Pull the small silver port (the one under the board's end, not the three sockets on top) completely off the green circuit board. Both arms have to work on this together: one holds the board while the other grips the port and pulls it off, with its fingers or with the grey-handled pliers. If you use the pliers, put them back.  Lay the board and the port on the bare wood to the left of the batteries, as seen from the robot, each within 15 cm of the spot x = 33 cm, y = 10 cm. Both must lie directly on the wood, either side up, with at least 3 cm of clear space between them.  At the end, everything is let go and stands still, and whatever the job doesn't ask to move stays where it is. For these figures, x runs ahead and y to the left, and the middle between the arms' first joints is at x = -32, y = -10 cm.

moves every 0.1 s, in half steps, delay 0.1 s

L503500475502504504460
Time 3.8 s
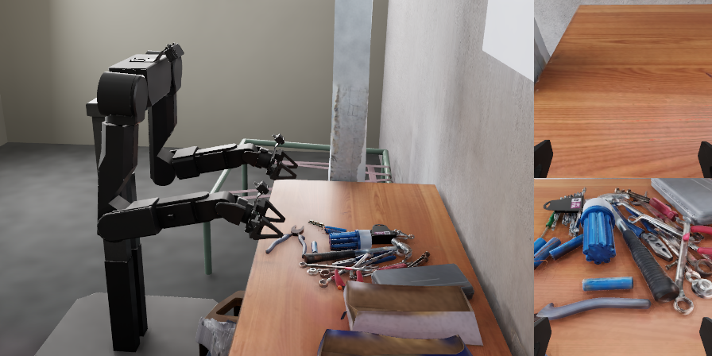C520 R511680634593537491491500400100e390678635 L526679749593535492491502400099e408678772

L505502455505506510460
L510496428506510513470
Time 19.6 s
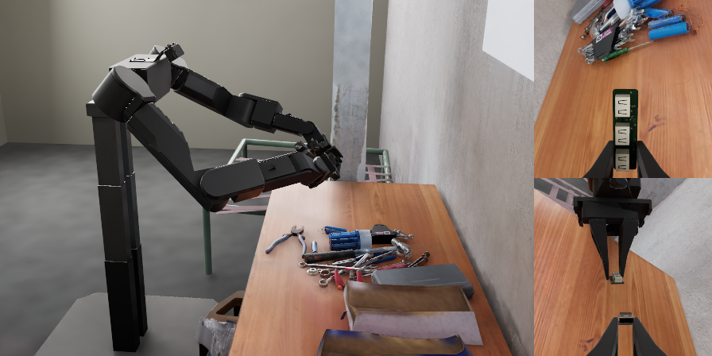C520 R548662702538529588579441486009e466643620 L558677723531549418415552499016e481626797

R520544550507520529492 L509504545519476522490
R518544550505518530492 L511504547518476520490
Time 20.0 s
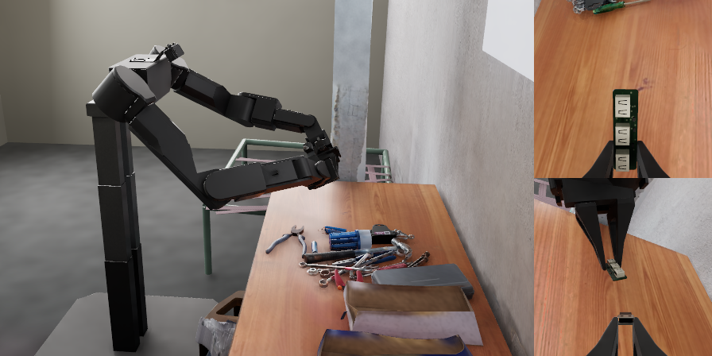C520 R551668707544534583585454474009e466647628 L559679729533563430408540492016e481626798

R509544543507518527492 L513514545519474524490
R509546541507518529492 L517518546521472524490
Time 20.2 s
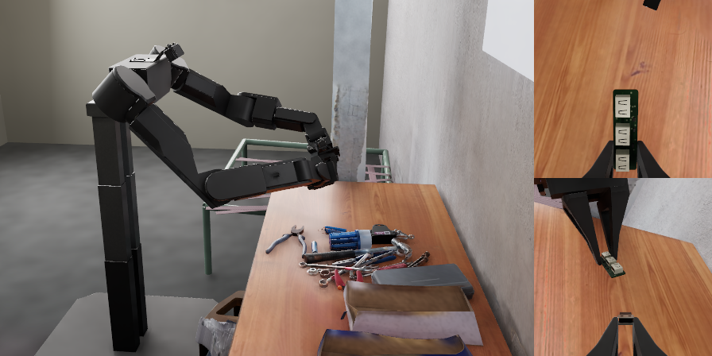C520 R553671710546537580586461468009e466648633 L559681733532571438406532487016e481626798

R506546540505518530492 L516516534519474522490
R507546542505518530492 L513518529517474524490
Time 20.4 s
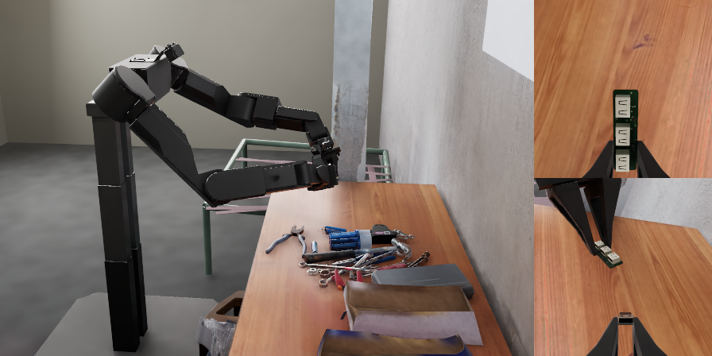C520 R554675712549541577587470461009e466650637 L559683736531578446405525481016e481627797

R504548540507518529492 L513518529517474524490
R502552538507518531492 L514522533519474524490
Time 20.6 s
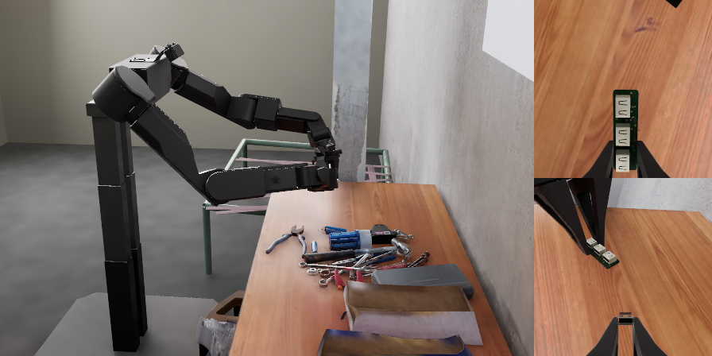C520 R556679715551544574586480453009e466651642 L559686739527585455405516474016e482627794

R498558536505518532492 L513524531519474524490
R498560536505518530492 L513526527519472524490
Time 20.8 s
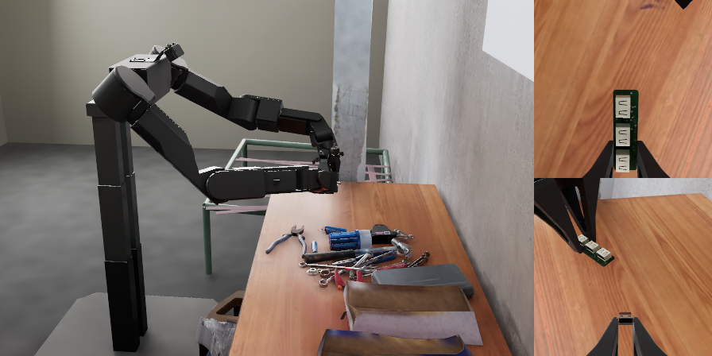C520 R557684716552548571584488446009e466652646 L560689741523590464406510467016e484628791

R494560535505514526492e512492535 L511528525519474524490
R491558531504508522492e515486527 L508528521517478522490
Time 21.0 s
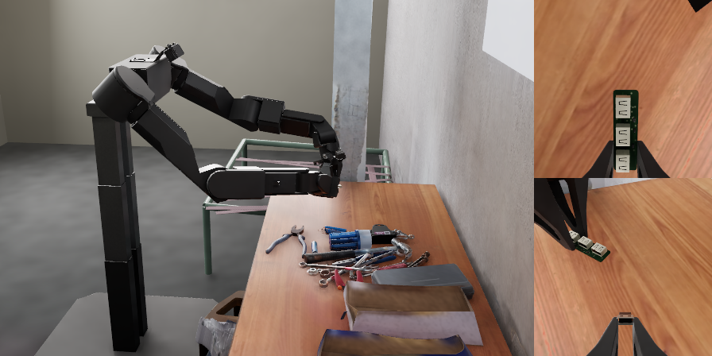C520 R558686718553548570581496441009e466652647 L560691742519593469408506462016e485628788

R490550521496502515492 L510520519512482517490
R496534521497500508492 L508520517507488509490
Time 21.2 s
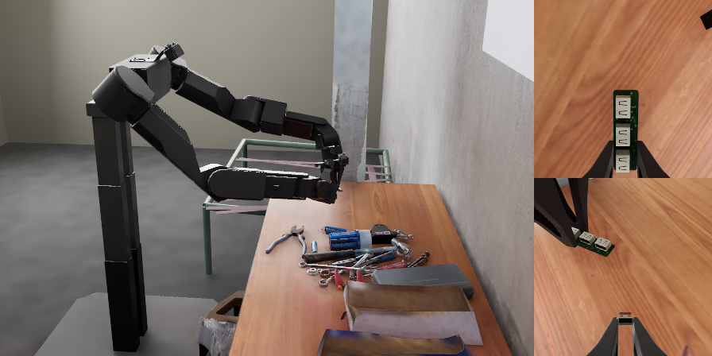C520 R556694717551552568580501440009e466651648 L560694742515595474410502457016e487627785

R499512526 L506520517505490506490
R502510522 L504522520505492506490
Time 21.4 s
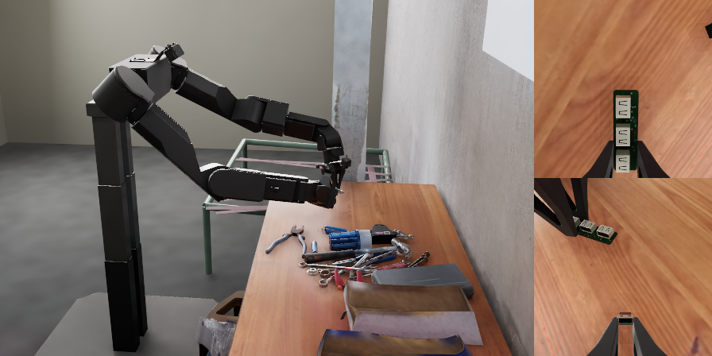C520 R556696718551552569580502440009e467651649 L561695743514596475411501454016e488627783

R504504520 L504518518504496504490
R502502520 L506514515504496504490
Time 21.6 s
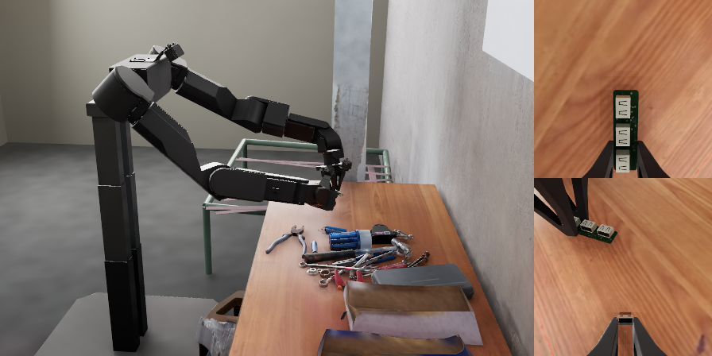C520 R556697718551552569580502439009e467651649 L561698743513596475412500453016e488627782

R500502522 L506512515504496502490
R500504522e519478510 L504512514
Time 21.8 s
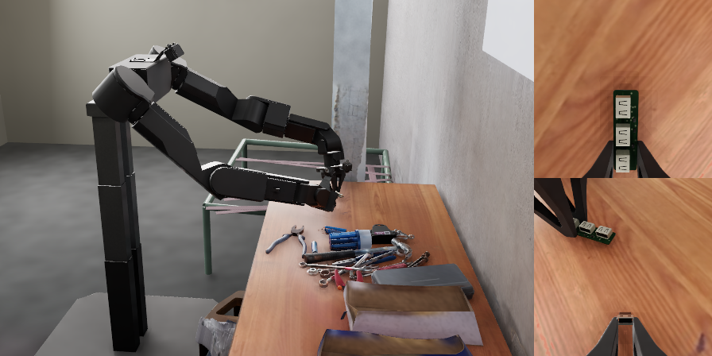C520 R556698718551552569580502439009e468650650 L561699743513596476412500453016e489627781

R502504522e521476510 L504514514
R502500516494496499492 L502510514
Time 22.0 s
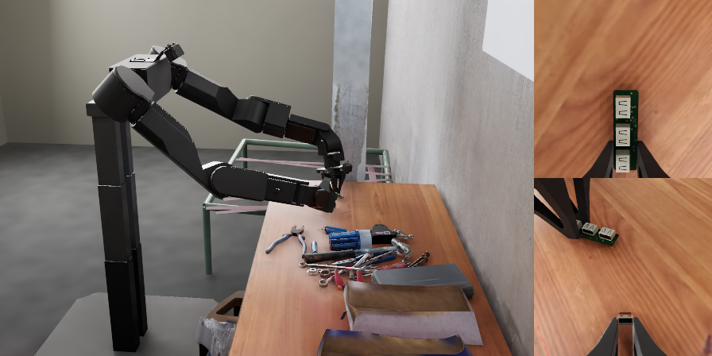C520 R556699719551551569580502440009e469649650 L561700743513596475412500453016e489626780

R505498510 L502506514
R502496514 L499504512
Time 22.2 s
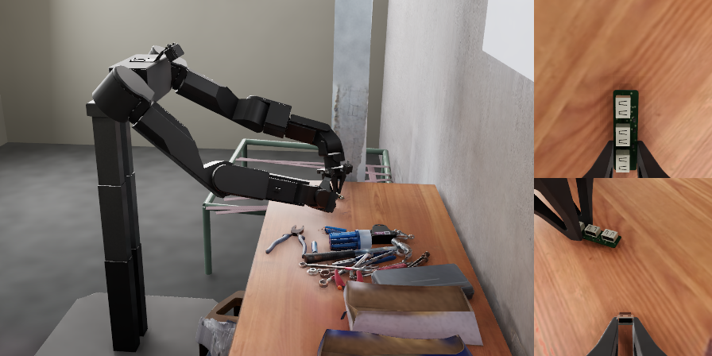C520 R556699719551552569580502439009e469649650 L561700743514596475412500453016e489626780

R500496514 L500504514
R500496514 L499504512
R500496514 L501504512
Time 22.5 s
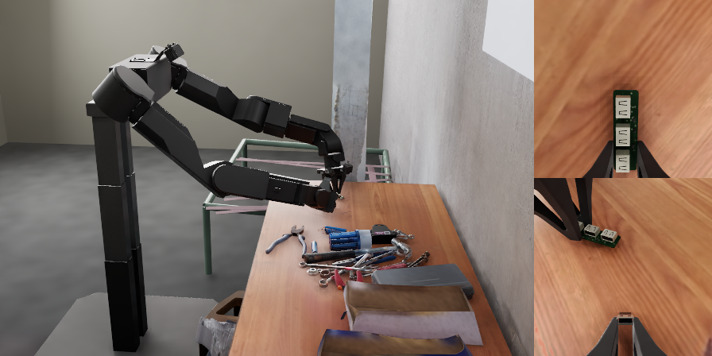C520 R556699719551552569580502439009e469648650 L561700743513596475412500453016e489626780

R500496514 L499506512
R499496512 L497506512
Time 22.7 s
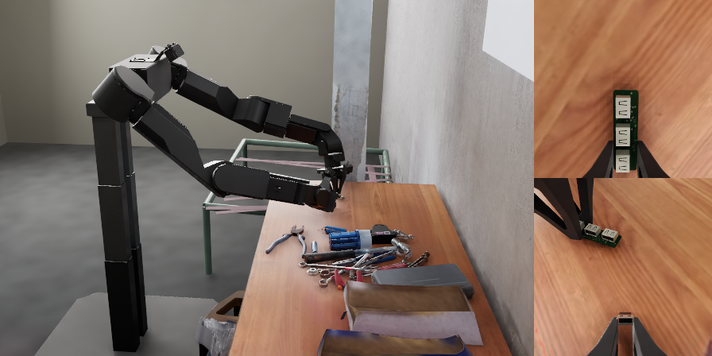C520 R556699720551552568580501440009e469648650 L562700744513596476412500453016e490626780

R503496506 L499502508
R504498502 L499502508
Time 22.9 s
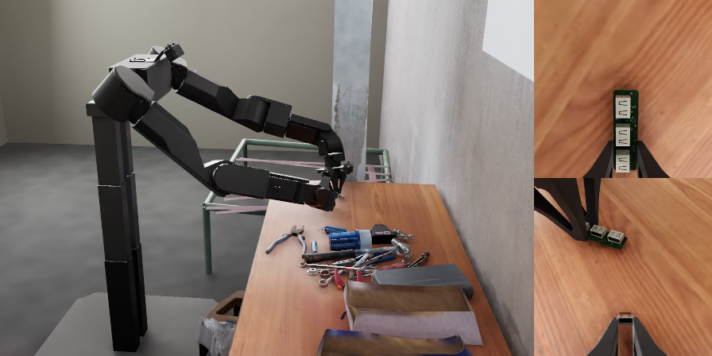C520 R556699721550553569580501440009e470648651 L562700744513596476412500452016e490626780

L499502506
L498502504
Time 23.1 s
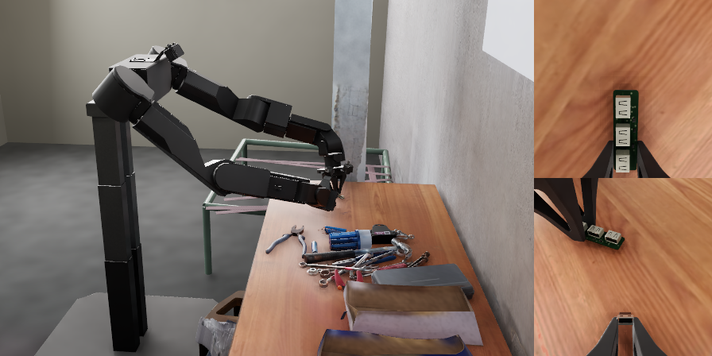C520 R556699721550553568580501440009e470648651 L562700744513596476412500452016e490626780

hold
hold
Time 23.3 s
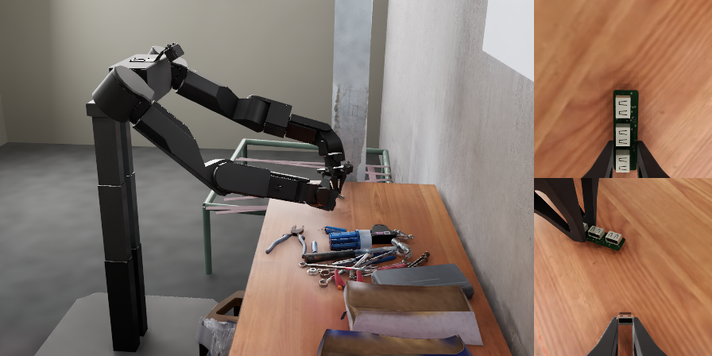C520 R556699721550553568580501440009e470647651 L562700744513596476412500452016e490626780

hold
R500500500500500500528 L500502500500500500522
R500500500500500500528 L500502500500500500522
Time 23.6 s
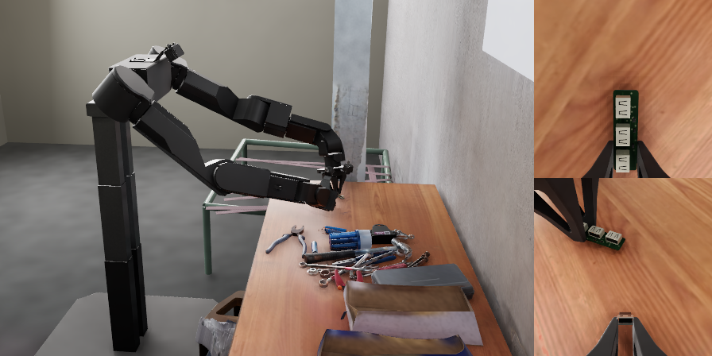C520 R556699721550553568580501440023e470647651 L562700744513596477412501452025e490626780

R500500500500500500523 L500502500500500500519
hold
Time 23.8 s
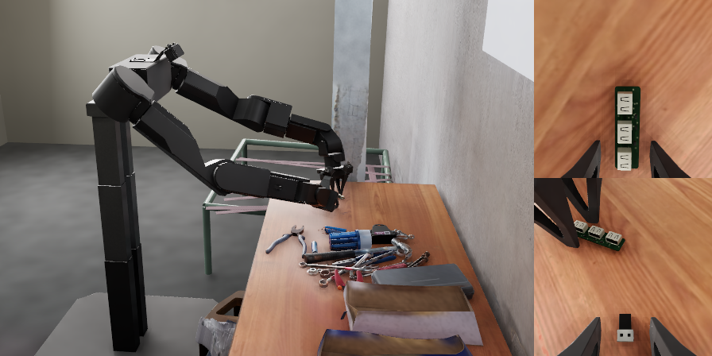C520 R556699721550553568580501440036e470647651 L562700745513597477412501452035e490626780

hold
hold
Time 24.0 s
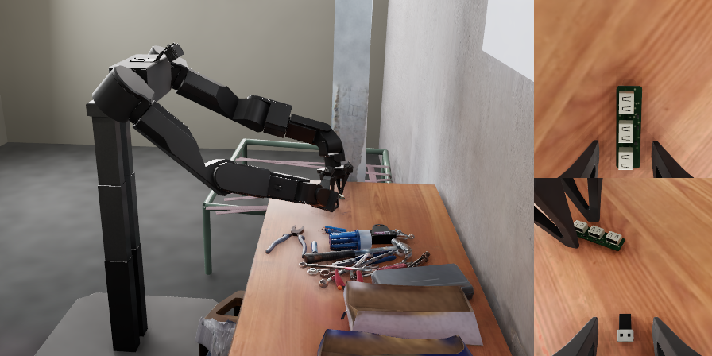C520 R556699721550553568580501440036e470647651 L562700745513597477412501452035e490626780

hold
R495480494 L498478500
R493462489 L498456502
R490428479508500495500 L500424502
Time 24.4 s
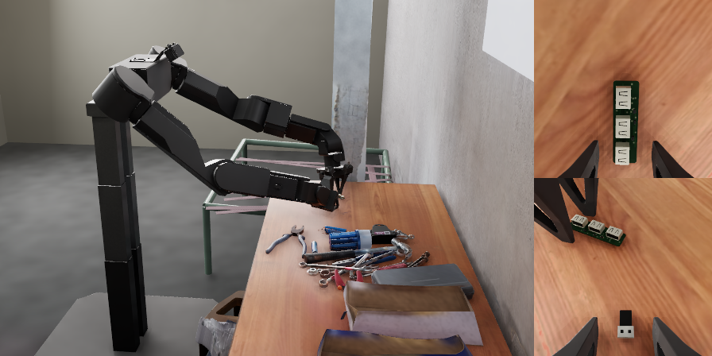C520 R556693723549555568582500442036e469649650 L559697746510597479413498452036e488627783

R479434454506502497500 L506398503495502494500
R475446438504504498500 L510396501495504490500
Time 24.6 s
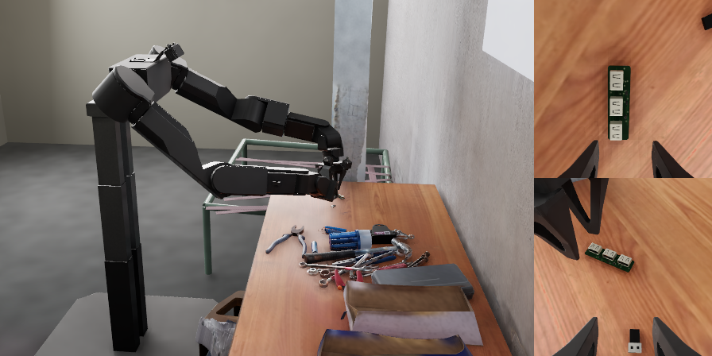C520 R553687719548555568581500442036e465653647 L559689747509597479413498451036e487626786

R476448446506504495500 L508408499497504490500
R486464467506502495500e476518462 L506442495497504492500
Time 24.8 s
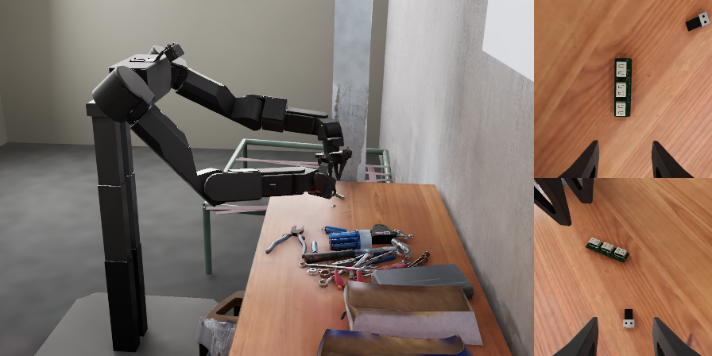C520 R552682716549553569581500442036e462655644 L559682748511597478412499452036e486626789

R493488477e489506473 L507470493497502494500
R496508478 L505486493
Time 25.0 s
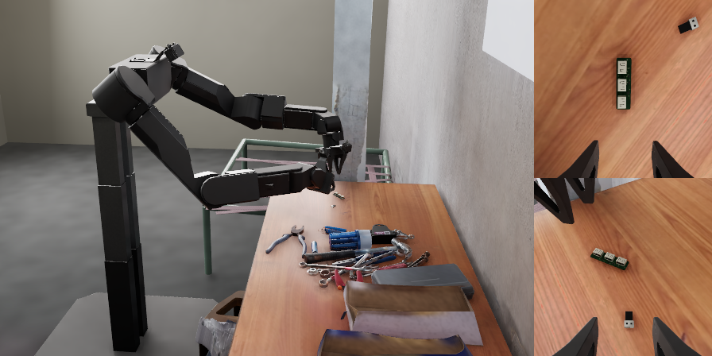C520 R551681716549552569581500442036e462655643 L559681748511597478412499452036e485626790

R498504482 L505486493
R498504482 L505484493
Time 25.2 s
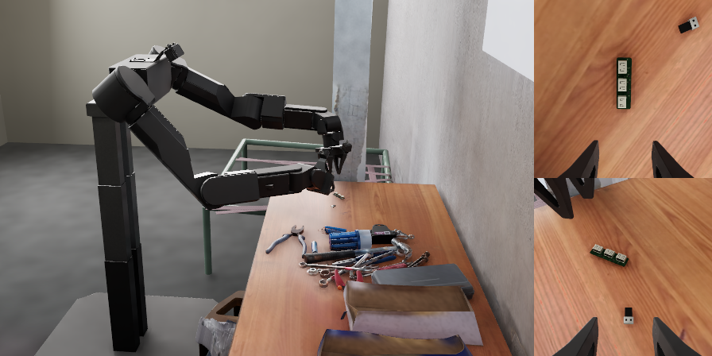C520 R551681715550553569581500442036e462655642 L559681748511597478412499452036e485626790

R498504482 L505486493
R498504486 L505486493
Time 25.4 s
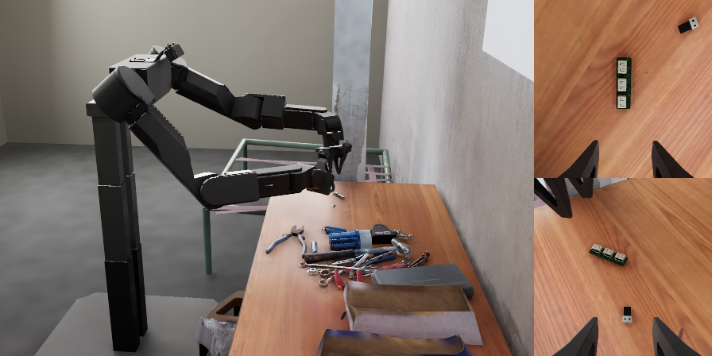C520 R552681714550553569581500441036e462655642 L559681748511597478412499452036e485626790

R495504492 L504490496
R494504499 L502494496
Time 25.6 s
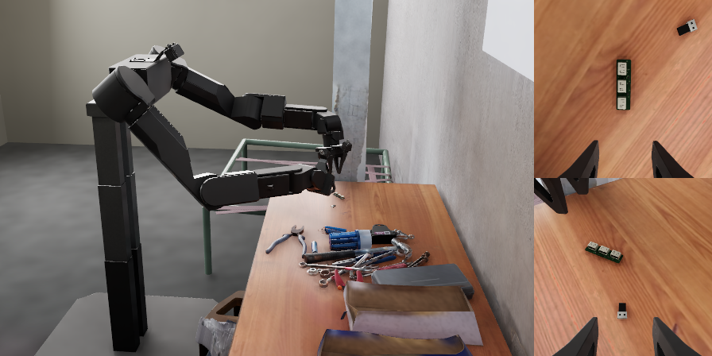C520 R552681714550552569581500441036e461655641 L559681747512597478412500452036e485626790

R496506498 L502496498
R498506498
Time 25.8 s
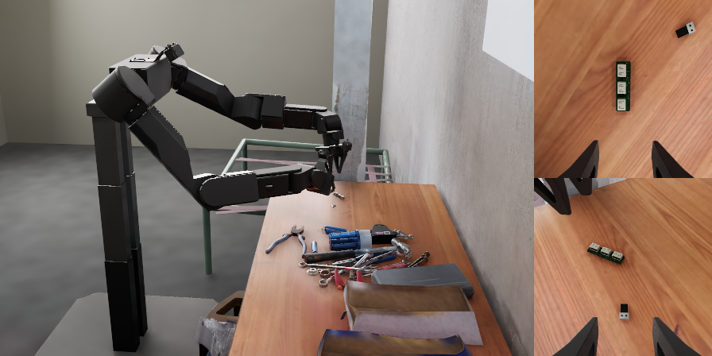C520 R551681714550552569581500441036e461656641 L559680747512597477412500452036e485626790

R500504498
hold
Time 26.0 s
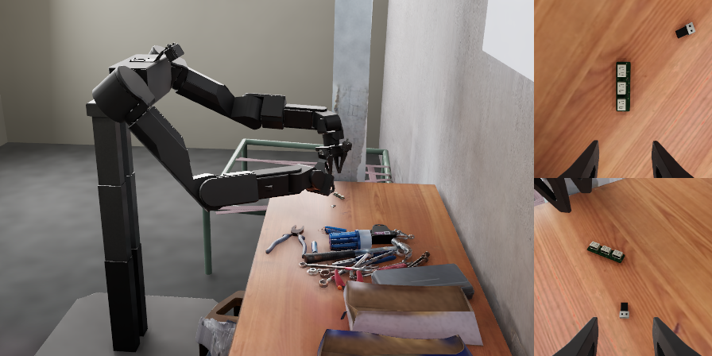C520 R551681714550552569581500441036e461656641 L559680747512597477412500452036e485626790

hold
hold
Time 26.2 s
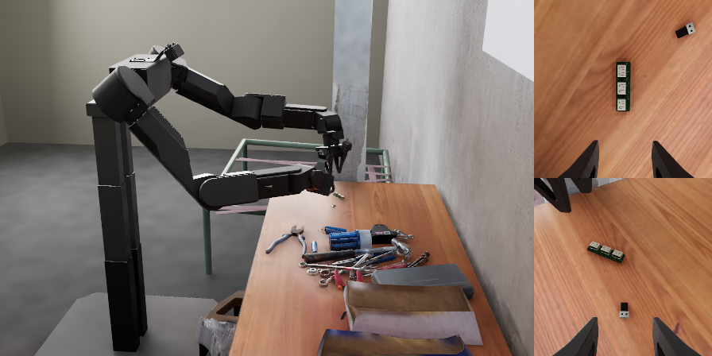C520 R551681714550552569581500441036e461656641 L559680747512597477412500452036e485626790

hold
hold
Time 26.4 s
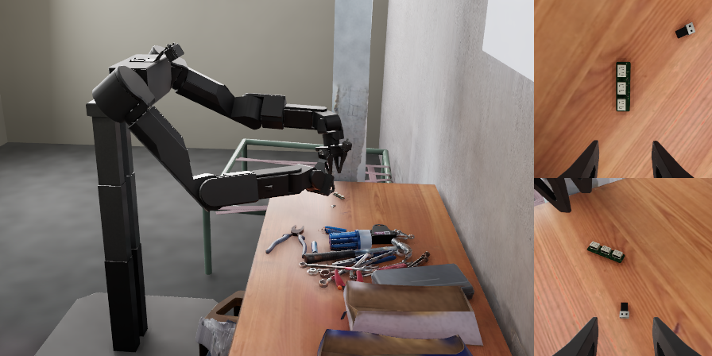C520 R551681714550552569581500441036e461656641 L559680747512597477412500452036e485626790

hold
hold
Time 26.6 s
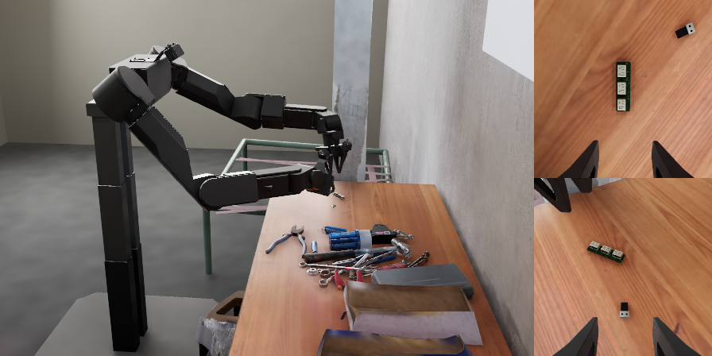C520 R551681714550552569581500441036e461656641 L560680747512597477412500452036e485626790

hold
hold
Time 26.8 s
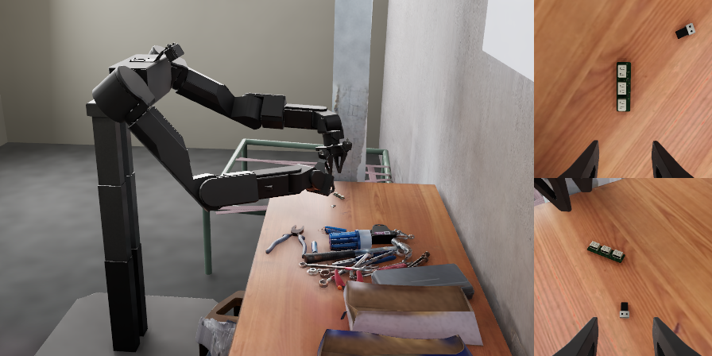C520 R551681714550552569581500441036e461656641 L560680747512597477412500452036e485626790

hold
hold
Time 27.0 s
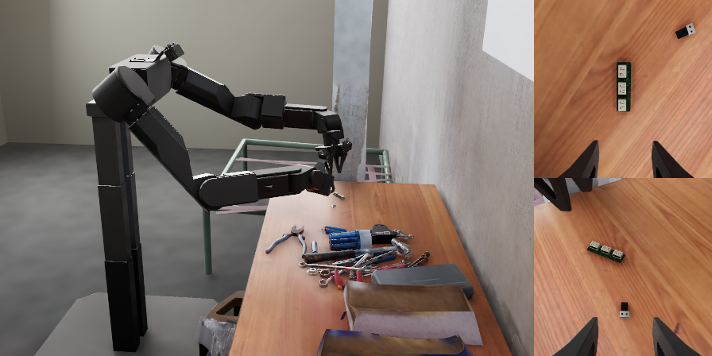C520 R551681714550552569581500441036e461656641 L560680747512597477412500452036e485626790

done
